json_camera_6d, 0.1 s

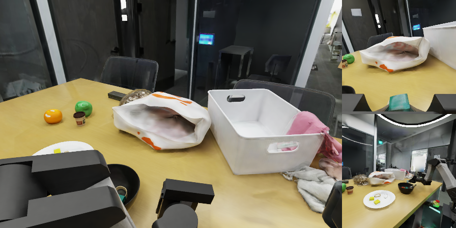R 3 203 531, -2 -48 88, 98 17 12, 29. Camera 483, 1 -89 -46
{"arm": {"position": [0.003, 0.203, 0.531], "rotation": [0.208, -0.860, -0.467, 0.978, 0.172, 0.120], "gripper": 0.029}}

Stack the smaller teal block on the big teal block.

{"arm": {"position": [0.007, 0.213, 0.542], "rotation": [0.202, -0.861, -0.467, 0.979, 0.173, 0.106], "gripper": 0.000}}
